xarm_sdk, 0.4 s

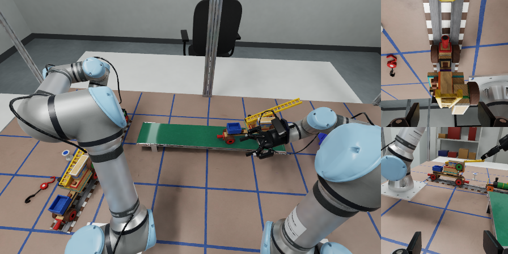R 404 -147 221, -21 93 -31, 97 25 8, 72. L 457 549 208, -76 11 -64, -14 -99 0, 72. Camera -110 57 897, 67 3 -74, 6 -100 1
right.set_servo_cartesian([403.6, -146.9, 221.5, 166.3, -71.4, 117.4])
right.set_gripper_position(701)
left.set_servo_cartesian([456.8, 548.5, 207.8, 179.8, 50.0, -8.5])
left.set_gripper_position(699)

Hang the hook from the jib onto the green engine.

right.set_servo_cartesian([403.6, -147.2, 221.4, 166.3, -71.4, 117.4])
right.set_gripper_position(699)
left.set_servo_cartesian([438.1, 570.1, 240.7, 183.2, 47.0, 6.7])
